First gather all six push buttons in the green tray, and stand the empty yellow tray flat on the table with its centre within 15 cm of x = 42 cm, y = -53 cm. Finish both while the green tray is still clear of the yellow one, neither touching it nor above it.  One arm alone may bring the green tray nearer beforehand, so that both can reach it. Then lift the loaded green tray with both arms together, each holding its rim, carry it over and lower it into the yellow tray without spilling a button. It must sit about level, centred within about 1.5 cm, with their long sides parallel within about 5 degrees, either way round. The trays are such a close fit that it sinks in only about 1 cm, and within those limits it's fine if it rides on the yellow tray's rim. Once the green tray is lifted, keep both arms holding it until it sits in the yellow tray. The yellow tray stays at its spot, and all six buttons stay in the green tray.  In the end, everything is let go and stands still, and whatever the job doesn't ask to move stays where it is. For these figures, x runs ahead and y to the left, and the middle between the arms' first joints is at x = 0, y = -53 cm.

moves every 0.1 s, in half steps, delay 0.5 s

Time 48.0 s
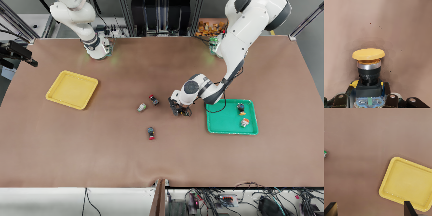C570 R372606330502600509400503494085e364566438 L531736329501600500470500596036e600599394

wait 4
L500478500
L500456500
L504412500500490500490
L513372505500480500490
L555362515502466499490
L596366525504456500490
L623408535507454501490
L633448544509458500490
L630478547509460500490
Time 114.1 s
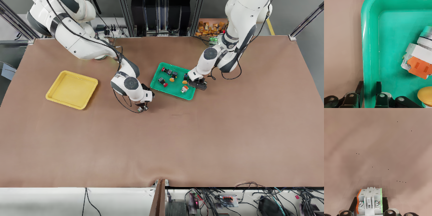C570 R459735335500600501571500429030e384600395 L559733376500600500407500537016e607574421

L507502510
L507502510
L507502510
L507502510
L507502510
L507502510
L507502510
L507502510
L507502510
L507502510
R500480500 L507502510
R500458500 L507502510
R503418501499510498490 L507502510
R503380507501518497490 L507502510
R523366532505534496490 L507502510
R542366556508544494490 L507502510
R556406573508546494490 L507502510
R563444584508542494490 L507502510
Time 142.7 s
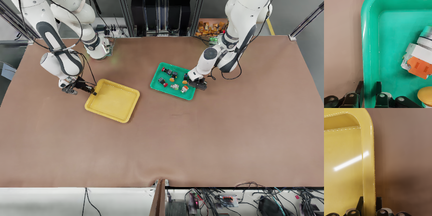C570 R372727361530595488411532532015e363569429 L559733376500600500407500537016e607574421

R620518465504498494490 L507502510
R616518466504496494490 L507502510
R619518467504496494490 L507502510
R619518467505494496490 L507502510
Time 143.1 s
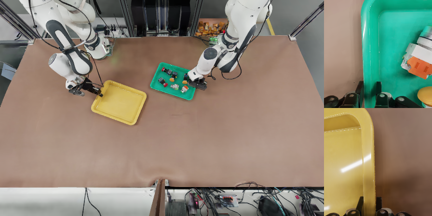C570 R385726357530595487411532532015e367570428 L559733376500600500407500537016e607574421

R615518469505494496490 L507502510
R617518468505494496490 L507502510
R618520470505494496490 L507502510
R614520471505494498490 L507502510
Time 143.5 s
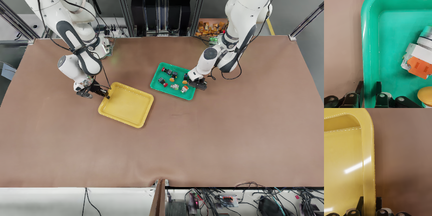C570 R398726353530594486412533533015e370572424 L559733376500600500407500537016e607574421

R614522471504494498490 L507502510
R612524470504494498490 L507502510
R603524472504494498490 L507502510
R578526479504494500490 L507502510
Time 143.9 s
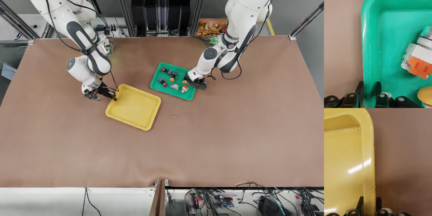C570 R412725348531594486412534533015e374574421 L559733376500600500407500537016e607574421

R566528482504494500490 L507502510
R558530483504494500490 L507502510
R557530486504494500490 L507502510
R555532487504494500490 L507502510
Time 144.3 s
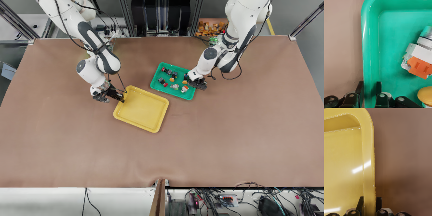C570 R426725344532594486412535533015e379576418 L559733376500600500407500537016e607574421

R551532491505494502490 L507502510
R541536495505494502490 L507502510
R533540496505494502490 L507502510
R528542499504494500490 L507502510
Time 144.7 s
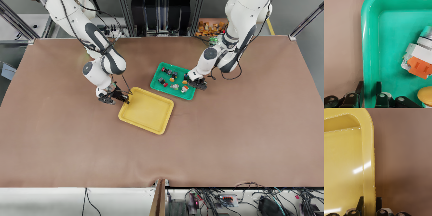C570 R434725342532594486413535533015e383579416 L559733376500600500407500537016e607574421

R524546500504494500490 L507502510
R524546500504494500490 L507502510
R525542502504494500490 L507502510
R525538502506492499490 L507502510
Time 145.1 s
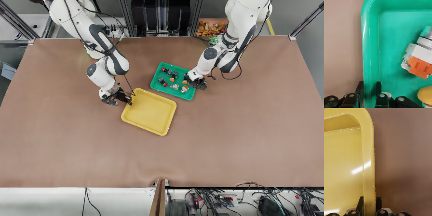C570 R439726340532594486413535534015e385580415 L559733376500600500407500537016e607574421

R525532502506492499490 L507502510
R523530503506492499490 L507502510
R522528506506492499490 L507502510
R522526506504492500490 L507502510
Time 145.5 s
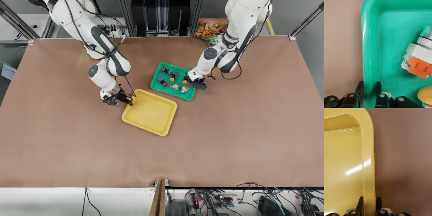C570 R439728339532594485413535534015e386582413 L559733376500600500407500537016e607574421

R522526506504492500490 L507502510
R522526506504492500490 L507502510
R522526506504492500490 L507502510
R522526506504492500490 L507502510
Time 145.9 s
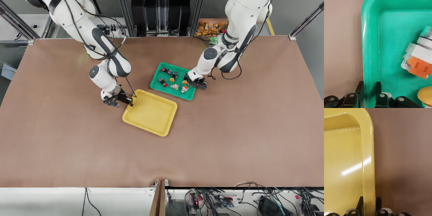C570 R439729339532594485413535534015e386583412 L559733376500600500407500537016e607574421

R520524506504492500490 L507502510
R516520506504494500490 L507502510
R510514507504496500490 L507502510
R505508507 L507502510
R501504508 L507502510
R501504508 L507502510
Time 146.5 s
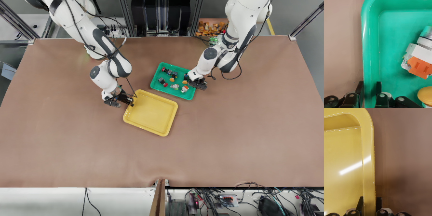C570 R441731339532594486412535534015e387583411 L559733376500600500407500537016e607574421

R501502508 L507502510
R501502508 L507502510
R501502508 L507502510
R501504508 L507502510
